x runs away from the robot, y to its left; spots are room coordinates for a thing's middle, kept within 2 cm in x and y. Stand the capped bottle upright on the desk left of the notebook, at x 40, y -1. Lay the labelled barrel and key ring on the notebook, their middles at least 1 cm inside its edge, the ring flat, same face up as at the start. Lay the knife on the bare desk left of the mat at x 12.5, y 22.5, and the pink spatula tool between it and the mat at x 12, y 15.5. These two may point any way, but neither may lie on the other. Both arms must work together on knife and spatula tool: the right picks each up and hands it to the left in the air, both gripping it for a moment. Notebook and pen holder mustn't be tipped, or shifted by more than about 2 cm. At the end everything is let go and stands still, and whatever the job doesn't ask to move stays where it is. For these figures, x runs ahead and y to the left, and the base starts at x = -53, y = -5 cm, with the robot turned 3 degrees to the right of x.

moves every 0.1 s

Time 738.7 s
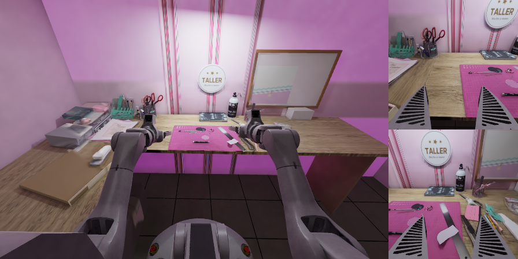C530 R562607442500542591600500500119e549589285 L448614441501546589600500499119e435590285 E500530

R500500495 L500500495 B505500497 E502500
R500500490 L500500490 B510500499
R500502486 L500502486 B515500499
R500503486 L500503486 B519500500
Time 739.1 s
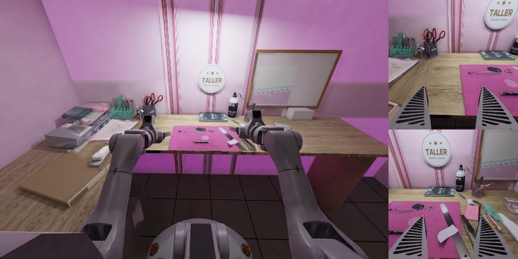C530 R562606439500541591600500500119e549590283 L448614438501546589600500499119e435591283 E500530

R500503486 L500503486 B521500500
R500503486 L500503486 B522500500
R500503486 L500503486 B523500500
R500503486 L500503486 B523500500
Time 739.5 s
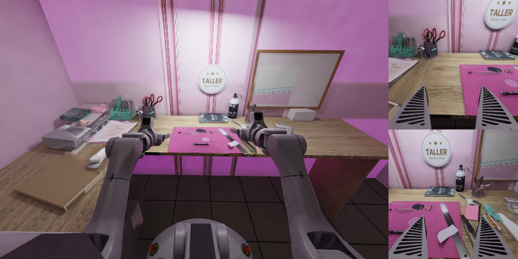C531 R565608433500541591600500500119e553594277 L451616431500546589600500500119e439595276 E500530

R500503485 L500502486 B523500500
R500504485 L501502485 B523500500
R499504486 L501503485 B522500500
R499503486 L501503486 B522500500
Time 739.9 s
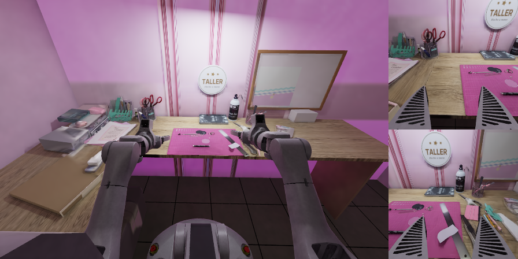C530 R565602433499541591600500501119e556590278 L451609429499546589600500501119e441590275 E500530

R500503486 L501503486 B522500500
R500503486 L501503486 B522500500
R499503486 L501503486 B523500500
R499503486 L501503486 B523500500
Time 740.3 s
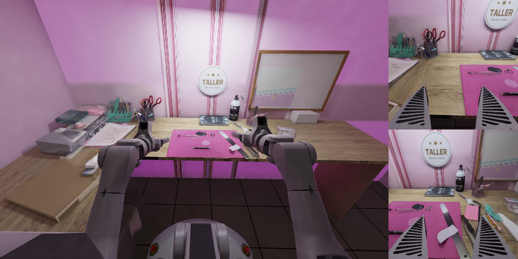C530 R566607423500541591600500500119e554596269 L451614421500546589600500500119e439596268 E500530

R500503485 L501502486 B523500500
R499503485 L500502485 B523500500
R499503486 L500503485 B523500500
R499503486 L501503486 B522500500
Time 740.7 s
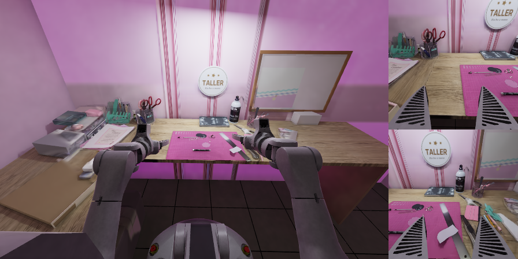C530 R564604420500541591600500499119e552594266 L450611419501546589600500499119e437595266 E500530

R499503486 L501503486 B522500500
R499503486 L501502486 B522500500
R499503486 L501503486 B522500500
R499503485 L501503486 B523500500
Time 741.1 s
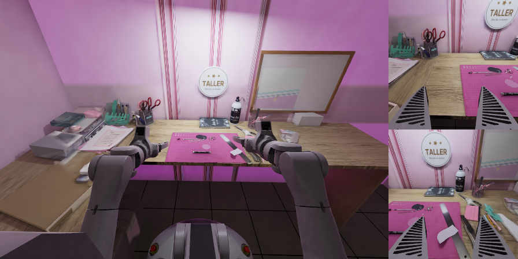C531 R562611413500541591600500500119e551603260 L448619411500546589600500500119e437603259 E500530

R499503485 L501503486 B523500500
R499503486 L501502485 B523500500
R499503486 L500502485 B523500500
R499503486 L500503486 B523500500
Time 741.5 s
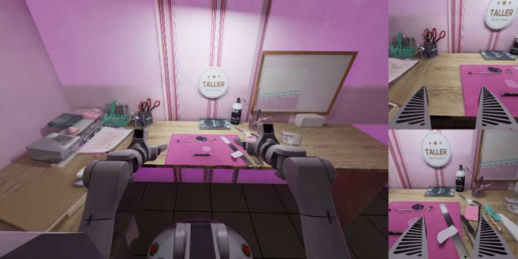C530 R562610405501541591600500499119e549602252 L448617404501546589600500498119e434602252 E500530

R499503486 L501503486 B523500500
R499503486 L500502486 B522500500
R499503485 L500502486 B522500500
R499503485 L500503486 B522500500
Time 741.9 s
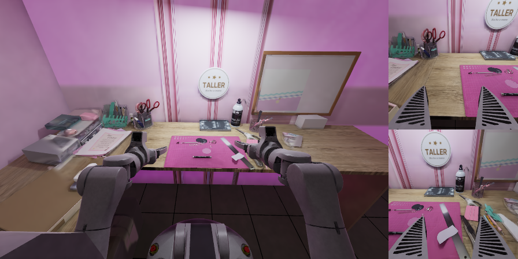C531 R564614404500541591600500500119e552607251 L450622402500546589600500499119e438607250 E500530

R499503486 L500503485 B522500500
R499503486 L500502485 B523500500
R499503486 L500502486 B523500500
R499503485 L500502486 B523500500
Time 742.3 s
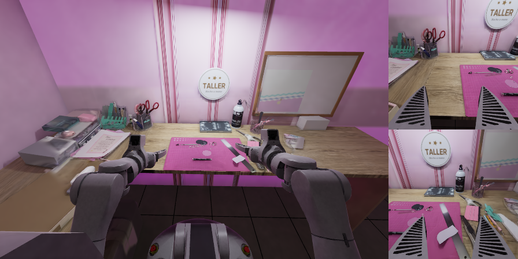C531 R564610400500541591600500500119e553603247 L450618397500546589600500500119e439603245 E500530

R499503485 L500502486 B523500500
R499503486 L501502486 B523500500
R499502486 L501503486 B522500500
R499502486 L500502486 B522500500
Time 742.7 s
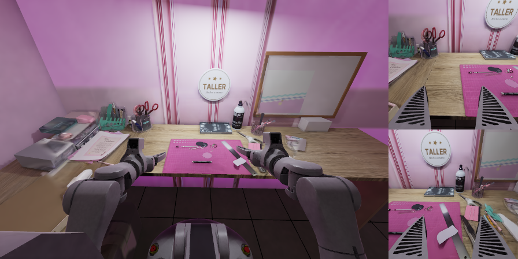C530 R566608395500541591600500500119e554600243 L452615393500546589600500500119e440600241 E500530

R499502486 L500501486 B522500500
R499502486 L500501486 B522500500
R499501486 L500501487 B523500500
R499501486 L500501487 B523500500
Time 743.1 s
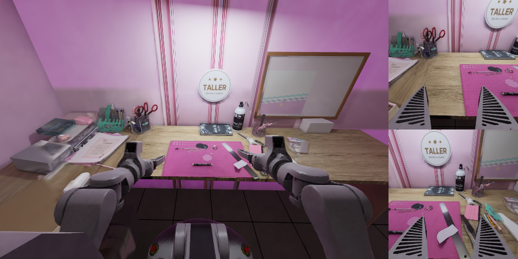C532 R567611385502542591600500498119e552602233 L453618385502546589600500497119e438602233 E500530

R499501487 L500500487 B523500500
R499501487 L500500486 B523500500
R499500487 L500500486 B523500500
R499500486 L500501486 B523500500
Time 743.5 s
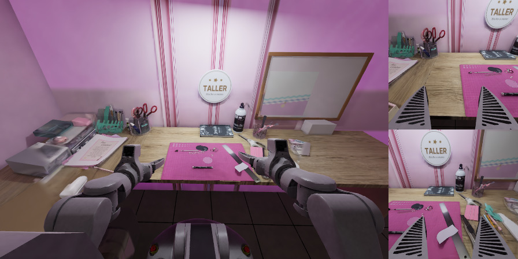C531 R565611388501542591600500499119e552601235 L451618387501546589600500499119e437601234 E500530

R499501486 L500501487 B522500500
R499501486 L500501487 B522500500
R499501487 L500501486 B522500500
R499500487 L500501486 B522500500
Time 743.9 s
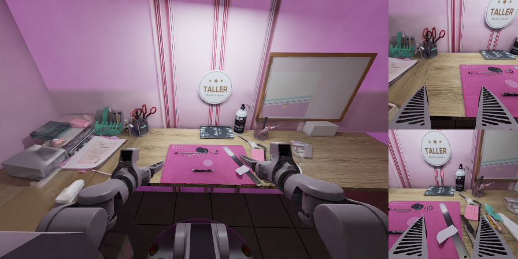C531 R567610380500542591600500500119e555599226 L453617378501546589600500499119e440598225 E500530

R499500487 L500501486 B523500500
R499500486 L500500487 B523500500
R499501486 L500500487 B523500500
R499501487 L500500487 B523500500
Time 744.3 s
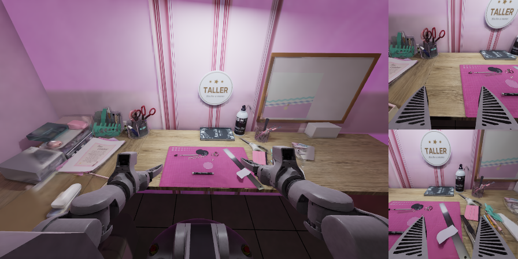C531 R566608374500542591600500500119e554595220 L452615373500546589600500500119e440594218 E500530

R499501487 L500501486 B523500500
R499500486 L500501486 B523500500
R499500486 L500501486 B522500500
R498500487 L500501486 B522500500
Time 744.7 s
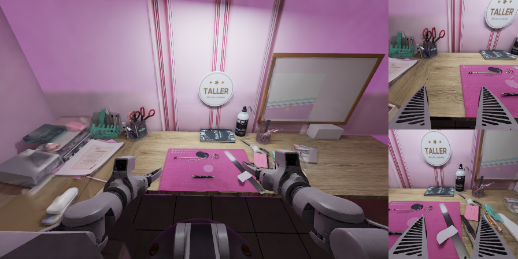C530 R563609369501542591600500499119e549594214 L448616369501546589600500498119e435593213 E500530

R498501487 L500501486 B522500500
R499501486 L500501486 B522500500
R499501486 L500500487 B523500500
R499500486 L500500487 B523500500
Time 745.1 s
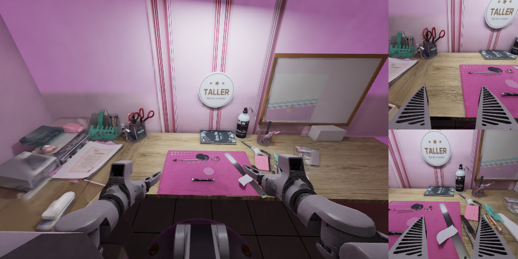C530 R564607366500542591600500500119e552589209 L450615364500546589600500499119e438588207 E500530

R499500486 L500500486 B523500500
R498501487 L500501486 B523500500
R498501487 L500501486 B523500500
R499500486 L500501486 B522500500
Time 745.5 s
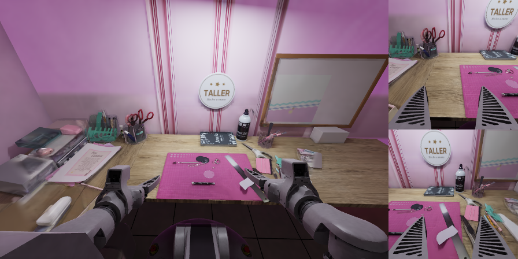C531 R567609361500542591600500500119e555587203 L453616360501546589600500499119e441585202 E500530

R499500486 L500501486 B522500500
R498501486 L500501486 B522500500
R498501486 L500500486 B522500500
R499501486 L500500487 B523500500
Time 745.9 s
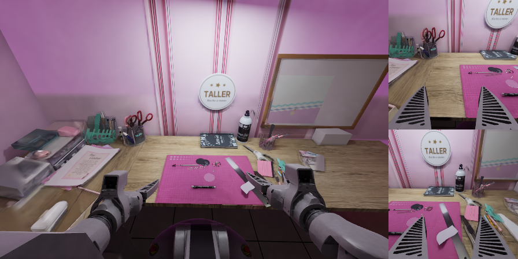C531 R565610353500542591600500500119e553582193 L451617351500546589600500499119e439581192 E500530

R499500487 L500501487 B523500500
R498500487 L500501486 B523500500
R498500486 L500501486 B523500500
R499501486 L500500486 B523500500
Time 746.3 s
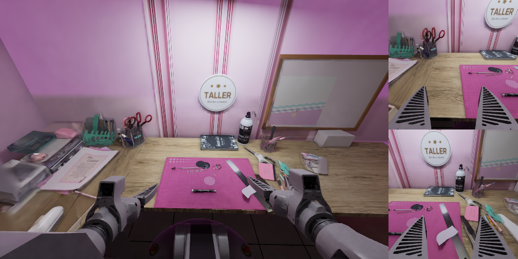C531 R562610348500542591600500500119e551578187 L448618346500546589600501499119e436576186 E500530

R499501486 L500500486 B522500500
R498501486 L500501486 B522500500
R498500486 L500501486 B522500500
R499500486 L500501486 B522500500
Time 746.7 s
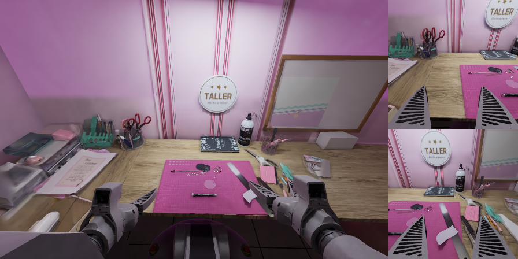C531 R564611343500542591600500500119e551572181 L450618342501546589600501499119e437571182 E500530

R499500486 L500500486 B523500500
R499501486 L500500486 B523500500
R499501491 L500500491 B518500500
R499501496 L500501496 B513500500
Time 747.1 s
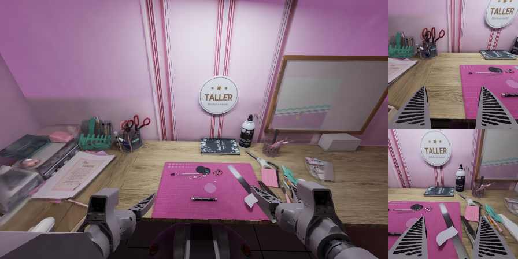C530 R565609341499542591600500501119e554565179 L451617338500546589600501500119e440564178 E500530

B508500500
hold
hold
hold
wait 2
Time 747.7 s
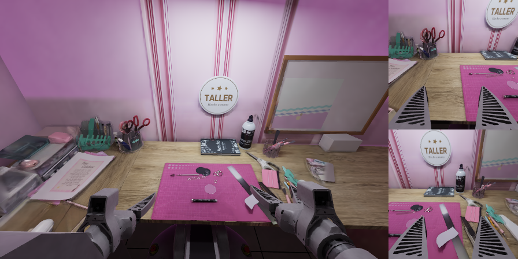C530 R565609341499542591600500501119e555566180 L451617338500546589600501500119e439564179 E500530

R504504502496498499460 L506499503499506501460
R509509503492496499460 L511499505498511502460
R516513506487493497460 L519497509498518503460
R519515508484491497481 L525496512497523503481
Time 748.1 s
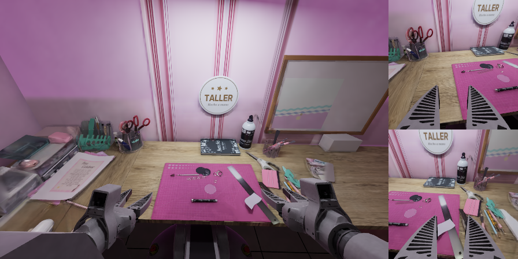C530 R569616340494555583600499508061e560577189 L456617340515549586598503482061e432567183 E500530

R521514511482490496489e556569589 L526495513497525504490
R524515512486489496500e590538574 L526494514497525504500
R517505511489494496500 L516496510499515503500
R523511508485494495500e623476564 L515495510499515503500
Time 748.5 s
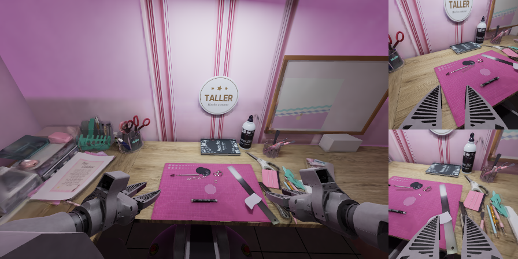C530 R573620343486566574598500519055e581592211 L464616343534553578590505457055e418574196 E500530

R531517506478491494500e635453576 L521497509497521503500
R540518507475490492500e631441585 L522496514497524505500
R548515509474489491500e621429590 L522495515497524505500
R550507512477491491500e600426581 L521494515497524505500
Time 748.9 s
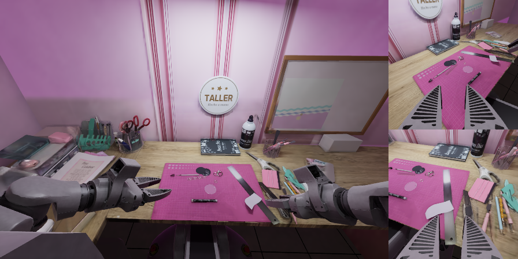C530 R575630342479581555595504530055e610582227 L476616346556559558569504428055e400575221 E500530

R548500515482494491500e575430567 L520494516498525505500
R536494515491497492500e543448539 L519494517498525505500
R518495509499499495500 L518492518499524506500
R503499501 L517490519499524506500
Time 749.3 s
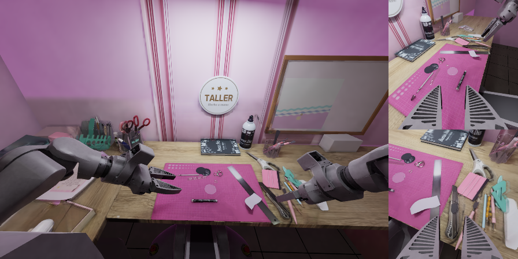C530 R585629345483588544594502534055e627566241 L485616349568565534543502410055e390568246 E500530

R504500501e509483496 L517489520499524505500
R503499502e511478496 L513487523500521504500
R504503499 L512484524501519504500e502465563
R502500500 L509485521502514503500e503469550
